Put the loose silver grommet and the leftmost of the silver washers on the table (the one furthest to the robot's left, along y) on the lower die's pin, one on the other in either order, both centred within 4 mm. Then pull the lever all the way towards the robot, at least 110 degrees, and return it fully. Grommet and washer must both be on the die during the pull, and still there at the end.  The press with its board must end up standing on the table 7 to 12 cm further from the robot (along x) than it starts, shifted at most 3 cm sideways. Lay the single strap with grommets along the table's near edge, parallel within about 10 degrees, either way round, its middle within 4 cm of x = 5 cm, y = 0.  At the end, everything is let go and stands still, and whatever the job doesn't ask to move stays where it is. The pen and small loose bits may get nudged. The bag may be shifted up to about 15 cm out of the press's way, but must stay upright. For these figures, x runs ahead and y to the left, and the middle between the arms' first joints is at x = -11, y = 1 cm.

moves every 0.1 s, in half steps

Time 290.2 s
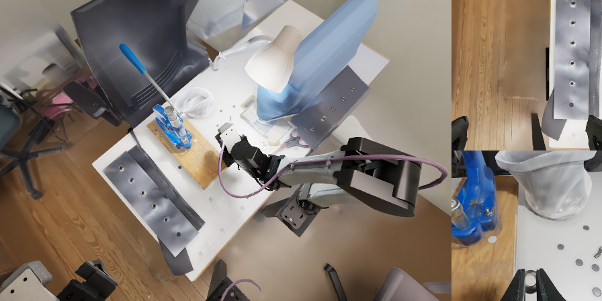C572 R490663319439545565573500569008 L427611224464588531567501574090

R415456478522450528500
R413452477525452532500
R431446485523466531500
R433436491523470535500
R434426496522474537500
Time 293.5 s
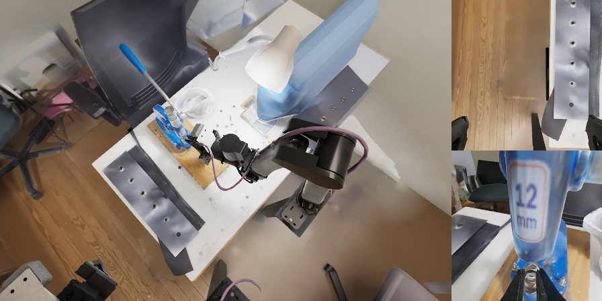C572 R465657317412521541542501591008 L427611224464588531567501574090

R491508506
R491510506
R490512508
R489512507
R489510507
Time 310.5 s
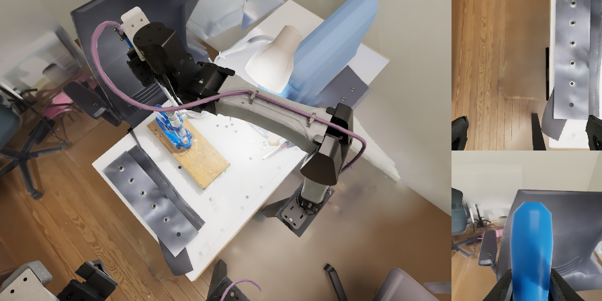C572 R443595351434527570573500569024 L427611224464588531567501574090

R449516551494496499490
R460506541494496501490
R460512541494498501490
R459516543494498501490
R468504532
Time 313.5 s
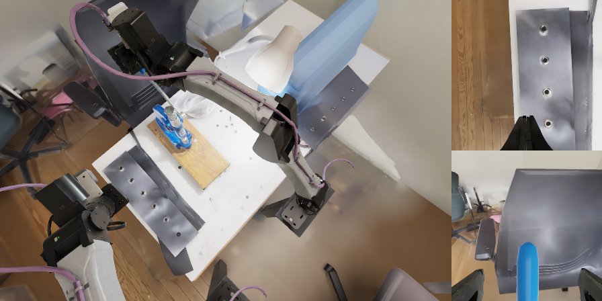C572 R431605365435539566572502569070 L416646268468589533573500569000

R575468459493498489500 L470522566506498509500
R590492455489498484500 L466530580506498509500
R567502464491496485500 L472526563506498506500
R571506469490498486500 L475530560504498505500
R577516468489496484500 L472530563504498505500
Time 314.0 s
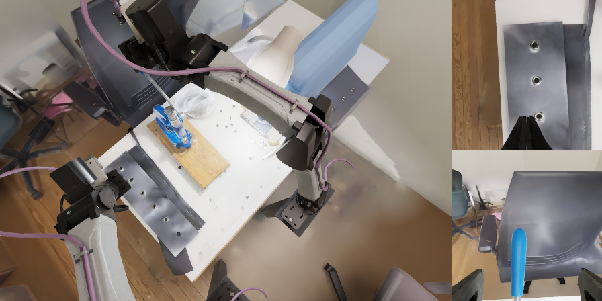C572 R443599359436542564571503570070 L413653279467588535574500568000

R591528460487496480500 L467534579506498506500
R572518467489496484500 L475532562504498505500
R573508466491494485500 L477536559
R577514463492494483500 L475534562
R588528458488494478500 L471536574504498505500
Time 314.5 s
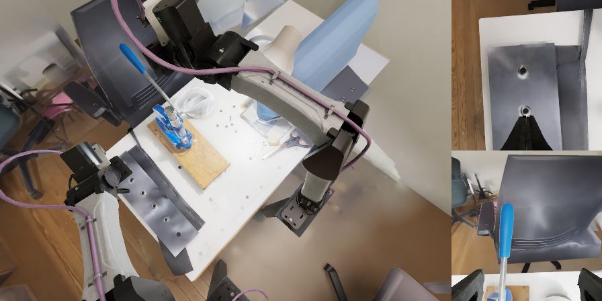C572 R457598354437548561571503571070 L409660292467587536574500567000

R574526464488494481500 L480534558
R563520466491494485500 L485534547
R555526468491494485500 L483528542
R552534469490494482500 L481522542502498504500
R549530471490494482500 L485524535
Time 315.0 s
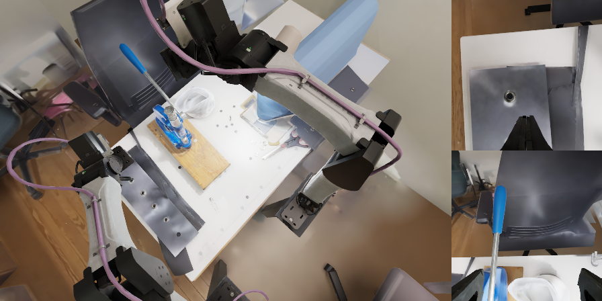C572 R467597351438552558570503572070 L406665301467586538575500566000

R543528473492496483500 L489524529
R539530475491496485500 L490520524
R535530477492496486500 L491518522
R534530479492496486500 L492518521
R533530478492496486500 L493520519
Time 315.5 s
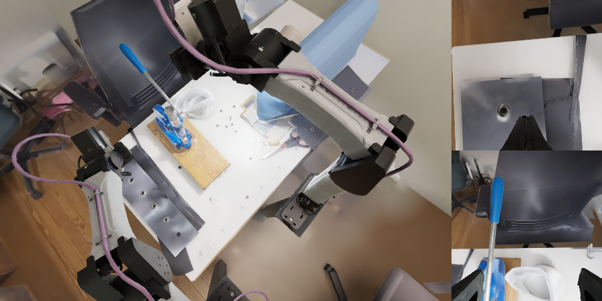C572 R472597349438554557569502572070 L405667305466586539575500566000

R533528478492496486500 L494522517
R527528479493496489500 L495522511
R522528483493498489500 L497518505
R518528483493498489500 L499516502
R516528486495498490500 L499514502
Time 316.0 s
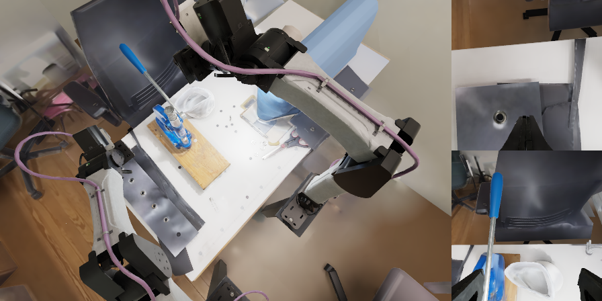C572 R474597348439555556569502573070 L405669306466586539575500566000

R516526486495498490500 L499512502
R514526485495498490500 L499514502
R512520489496498491500 L499512502
R510514492497498493500 L500510500
R506508494 L498504499
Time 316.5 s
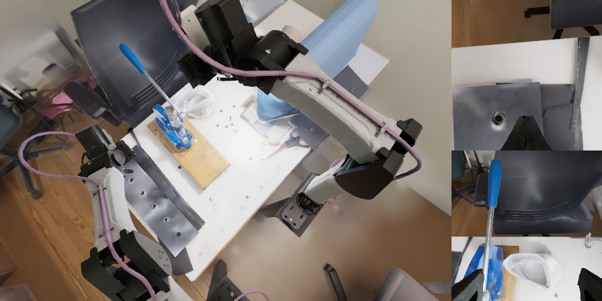C572 R476600346440559554568501573070 L405670306466586537574501567000

R502504497
hold
hold
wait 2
L507520519
L514540537500502500500
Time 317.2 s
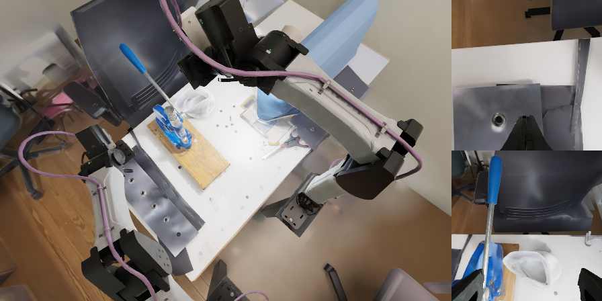C572 R476600346441560554568501573070 L404671308465586537574501567000

L520560550
L525570554
L516560538
L501544524
L493530512507498504500
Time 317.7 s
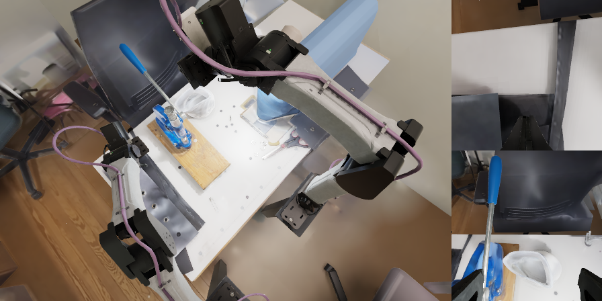C572 R476600346441560554568501573070 L410684315468588536576501565000

L487528509507498504500
L490524501
L492522495
L480518478
L468514468
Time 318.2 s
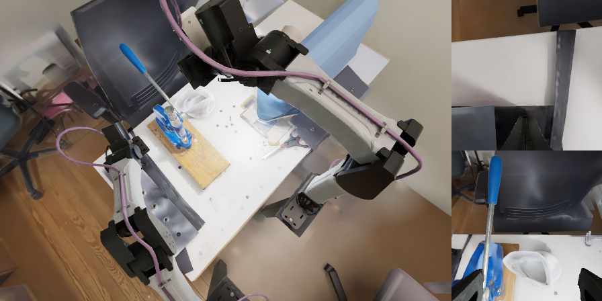C572 R476600346441560554568501573070 L409686317466586539576500565000

L455514458
L446512447
L440510437
L440512430493498500500
L444514423491498499500
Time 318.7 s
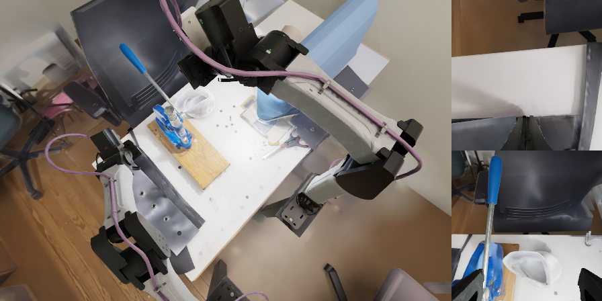C572 R476600346441560554568501573070 L401686314466584543576498565000

L450512422488498500500
L457512421487498499500
L466512427488500497500
L473514429488500497500
L482514439488500497500
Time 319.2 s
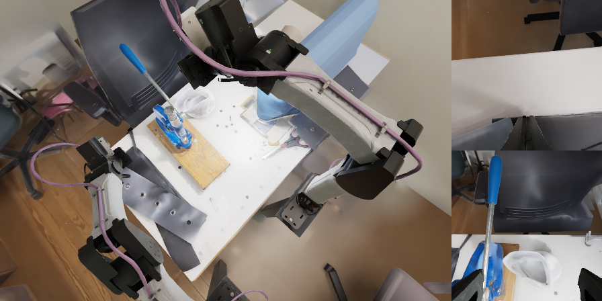C572 R476600346441560554568501573070 L395686307465583543575498566000

L486512444488500497500
L487512445488500497500
L486512444489500495500
L485510441489498495500
L483510440489498495500
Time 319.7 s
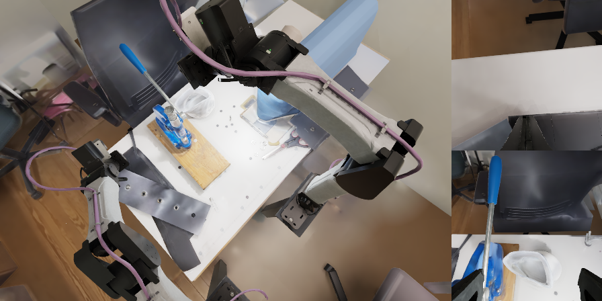C572 R476600346441560554568501573070 L392686305465583543576498565000

L487512442489498495500
L492512448489498495500
L495510455489498495500
L499510457489498495500
L498510458489498495500
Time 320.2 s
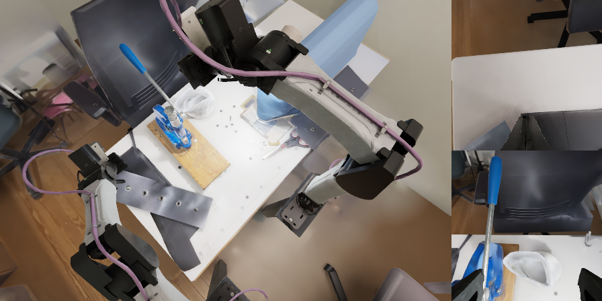C572 R476600346441560554568501573070 L391686303465584542576498565000

L499510460489498495500
L499508464490498496500
L501508472492500497500
L506506487494500499500
L508506498
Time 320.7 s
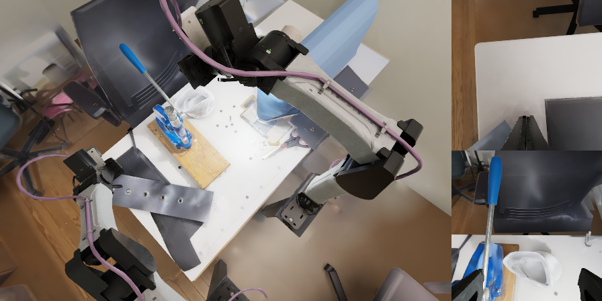C572 R476600346441560554568501573070 L389686298465585539575500566000

L511506502
L510506504
L508506503
L508504503
L506506501
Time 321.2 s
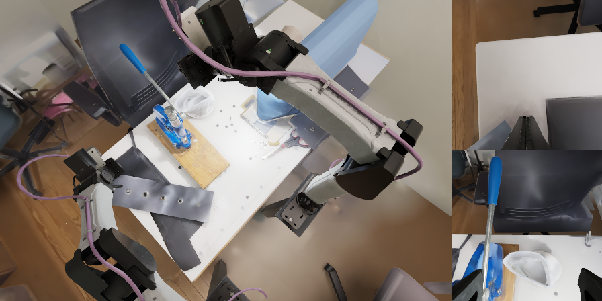C572 R476600346441560554568501573070 L389686297465585538575501567000

L504504500
L503504499
L503504499
L503504499
L503504499
L503504499
L503504499
L503504499
L503504499
L503504499
L504504500
L503504502
L504474505504500493500
L506442509507498488500
L504414509514496481540
L498388515525494478540
L485386505538490477525
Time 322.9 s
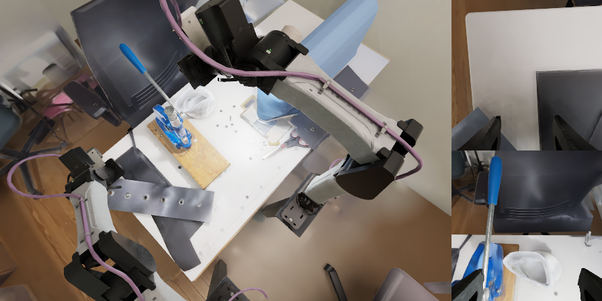C572 R476600346441560554568501573070 L395684294477591533573493568039

L471392489546486475500
L466398479552484473500
L467408477556486474500
L473414483556488474500
L476416490558490475500
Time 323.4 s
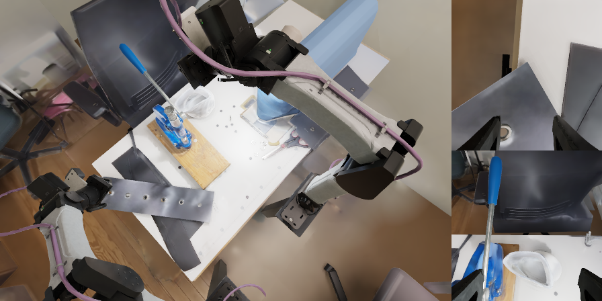C572 R476600346441560554568501573070 L393680281496589545557465575039

L473412495559490478500
L472408492560490479500
L467408489559488480500
L466412486558488482500
L465424485558490482500
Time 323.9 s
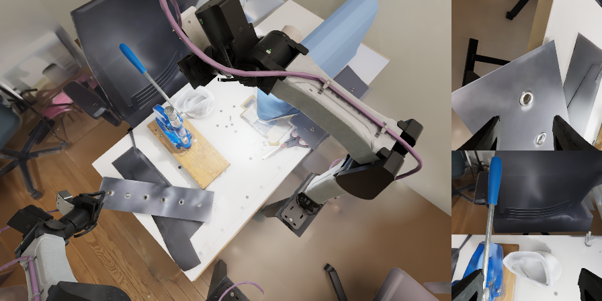C572 R476600346441560554568501573070 L392678270511578561534439572039

L466434486558490482500
L467450489556490486500
L469468493552492488500
L469478500546494494500
L468484506542496498500
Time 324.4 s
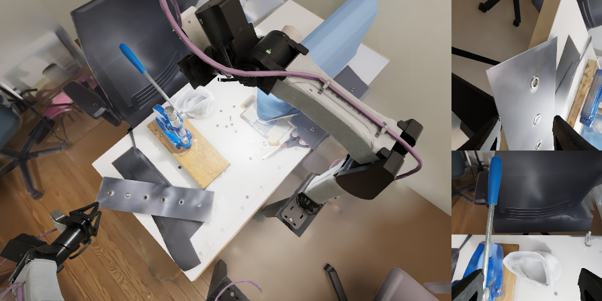C572 R476600346441560554568501573070 L391677262517562576513422561039

L471492508536498499500
L473494509532500501500
L471490508530500505500
L470488507529498506500
L470486507528498508500
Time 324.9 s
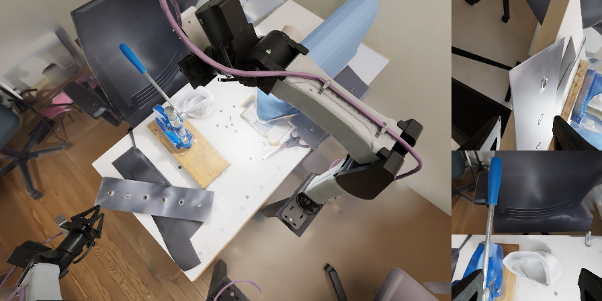C572 R476600346441560554568501573070 L391681261520555581505417555039

L470488507525498509500
L471490505525498509500
L471486508524500510500
L473482509521500511500
L472478511520500513500
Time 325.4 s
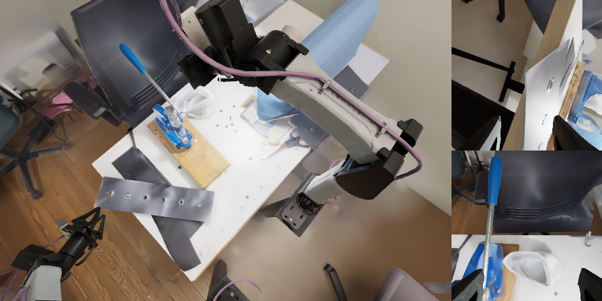C572 R476600346441560554568501573070 L391683260520551583501415552039

L473474514521502515500
L473474514519502514500
L471476513518502516500
L472478511517500515500
L472480511514500516500
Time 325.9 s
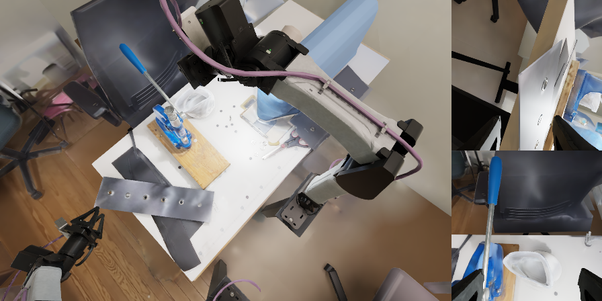C572 R476600346441560554568501573070 L390682260520547586502412548039

L478482510510500514500
L486488508505500510500
L492494505
hold
hold
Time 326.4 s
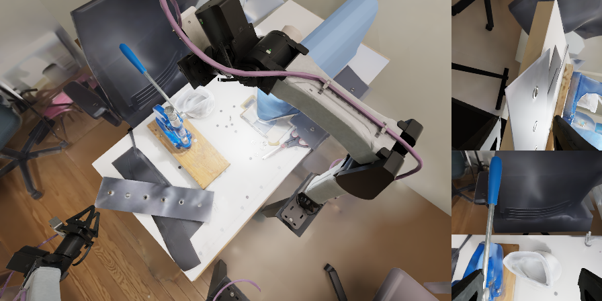C572 R476600346441560554568501573070 L387680261518545588507411544039

hold
hold
L507514507498496499500
L513526513498490499500
L514526511498490499500
L509516520497494501500
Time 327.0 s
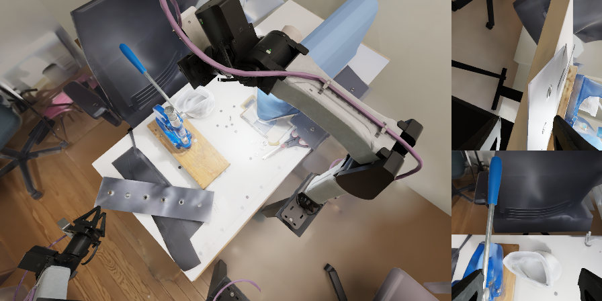C572 R476600346441560554568501573070 L390685261516544588501411545039

L494498529497496508500
L491498530498498511500
L495502520497498508500
L495506516497496505500
L497510512495496504500
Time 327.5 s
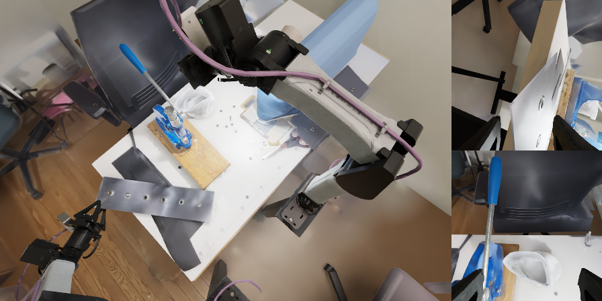C572 R476600346441560554568501573070 L389684266515543589504410543039

L500514514493496503500
L504518517494498501500
L507522516494498501500
L505522510494498501500
L504524505493498500500
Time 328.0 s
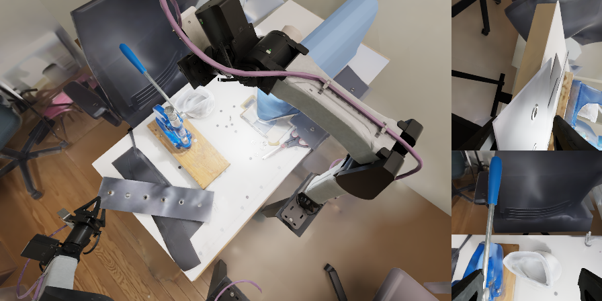C572 R476600346441560554568501573070 L389684269514543589505410543039

L504524500493498500500
L504526498494498499500
L504524498494498499500
L504524498494498499500
L504520498493498500500
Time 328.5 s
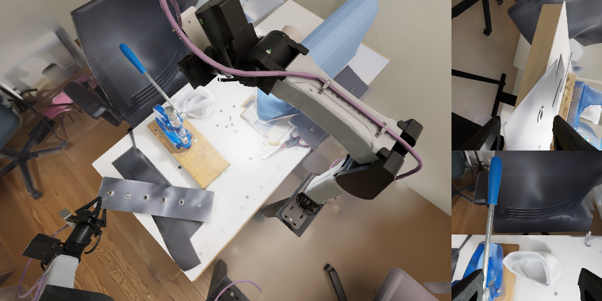C572 R476600346441560554568501573070 L389685269514544589504410544039

L504512500
L504506500
hold
hold
hold
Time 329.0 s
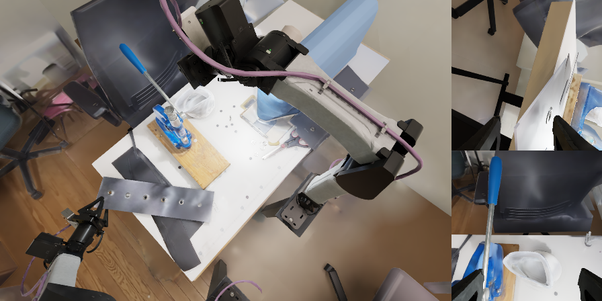C572 R476600346441560554568501573070 L389687269513546588504411546039

hold
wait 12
L500498500502500501461
L500498500502500501461
L500496500502500501483
L499530494487498501493
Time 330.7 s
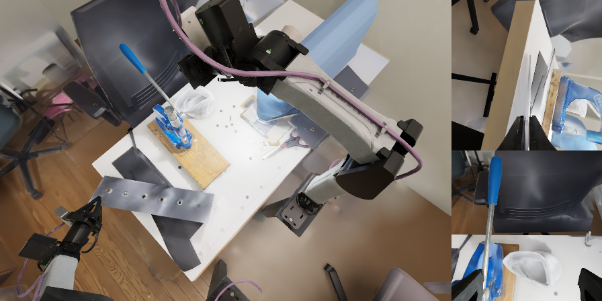C572 R476600346441560554568501574070 L389679271516537592505407537003

L499556487480494502500
L500556486480494502500
L499554487482496503500
R508508472504494493466 L497538489479496503498
R516516444508488486466 L499520490477496502498
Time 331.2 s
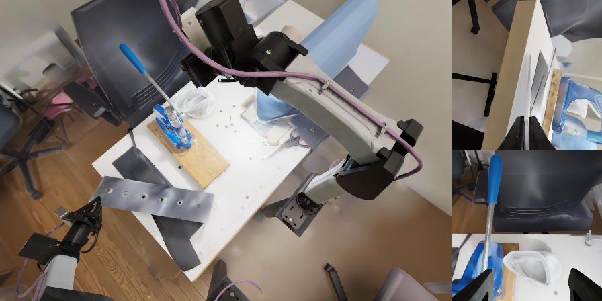C572 R476602345441561553567500574046 L389679271516538591505407538003

R525518426513482482481 L498506492476494504498
R527506415519480481500 L500490493476494504498
R532502419522480480500 L499476494476494504498
R533508424520482479500 L498466496479496503498
R536518423519482477500 L503454488475494503498
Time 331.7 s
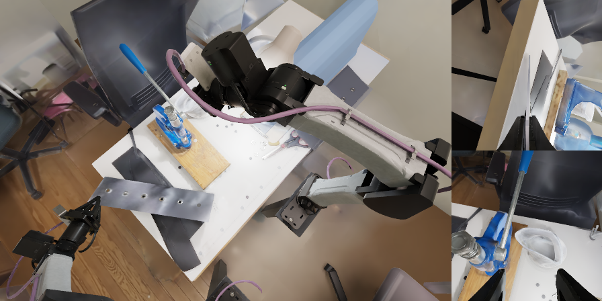C572 R480604327439562549555488583037 L390677271515546587505411546003

R536524423519482474500 L508444479472494504498
R538524424519482474500 L512436472471492505498
R538524424519484474500 L527434460475490506498
R542526425520484472500 L544432452482486503498
R541528427520484472500 L555430450488484500498
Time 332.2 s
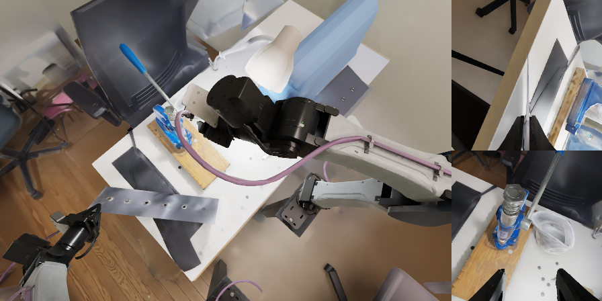C572 R484608310439565546539473588037 L396672263509563577504423563003

R544528429520486472500 L553430453493482500498
R546528430520486472500 L550430458496480502498
R544530433518488471500 L547436459499478502498
R546530434521488471500 L547440459499474502498
R547532435521488471500 L545444458499472502498
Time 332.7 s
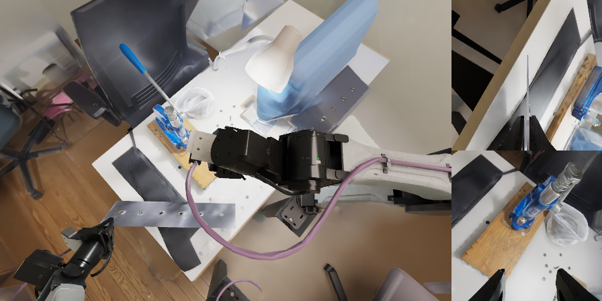C572 R488612292441568544520460589037 L410667252503571571498429571003

R548532438520490472500 L543450458501472503498
R550530439520492472500 L546452460499470502498
R550530442521492473500 L548454461499468502498
R548530445521492473500 L547456466499466502498
R547538451523494474500 L552458469499464502498
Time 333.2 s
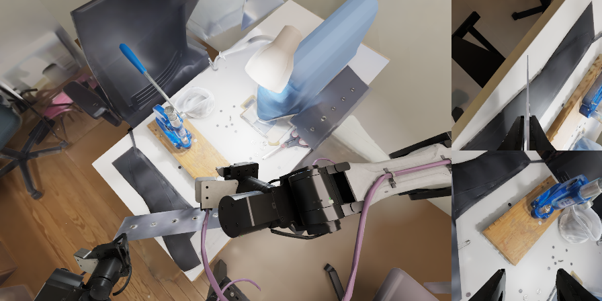C572 R494616275443571541501450587037 L423664241491576564488435575003

R542544455524494473500 L557460469498464499498
R537546459524494473500 L556462474499464497498
R534552465524492473500 L558466470502460497498
R532556468526490474500 L565474468503458495498
R529554473526490476500 L565480468506458494498
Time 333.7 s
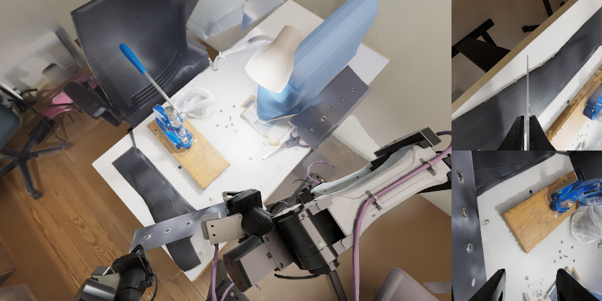C572 R498626262449575542483444581037 L437660234478579557476439576003

R522558476526490476500 L562488468509456494498
R518562478525488478500 L562498468509454494498
R517562485524488480500 L560506469510454492498
R512566484524486480500 L560512472510452492498
R506564483522484483500 L553516476511450493498
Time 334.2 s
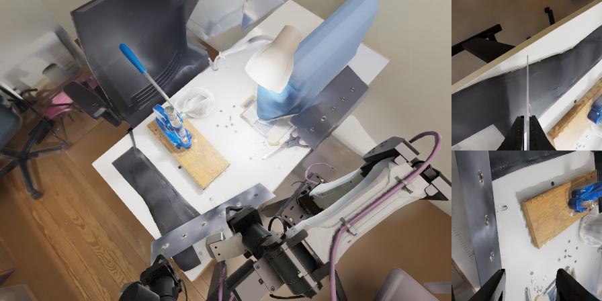C572 R500639255455578544466439572037 L452663228467579552464439570003

R502560482522484483500 L548518480510450495498
R501540491519488488500 L522508483510456495498
R501530494515490491500 L497498489510462495498
R504528498515490491500 L483488494512468496498
R506530499516490489500 L485482502513478499498
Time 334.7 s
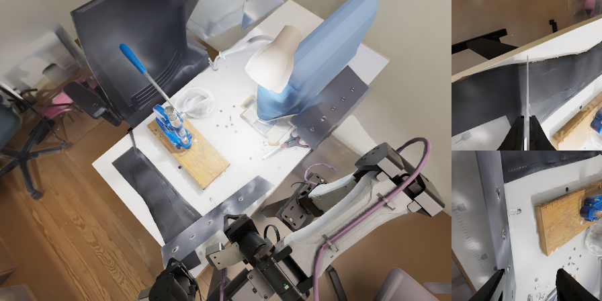C572 R500647251456578545459438567037 L458666225461580547454440565003

R507530500517490487500 L490482505513484499498
R509526501516492489500 L493482507513488499498
R508522503515492491500 L494482510513492499498
R510520504515492491500 L496484510512496500498
R508520505515492491500 L496486510509498501498
